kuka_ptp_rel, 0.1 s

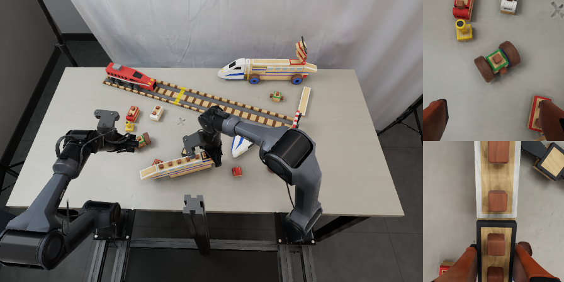R joints 42 108 -74 3 59 -60, 232 -20 85, 2 3 -100, 95 30 3, 31. L joints -5 56 -36 -3 46 5, 230 276 165, 50 -5 -86, -11 -99 0, 82. Camera -192 -49 903, 50 3 -86, 3 -100 -2

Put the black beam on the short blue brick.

R: PTP_REL {A1 0.09, A2 -0.31, A3 1.46, A4 0.11, A5 -1.77, A6 -0.15}
R: GRIP(17.5)
L: GRIP(83.6)
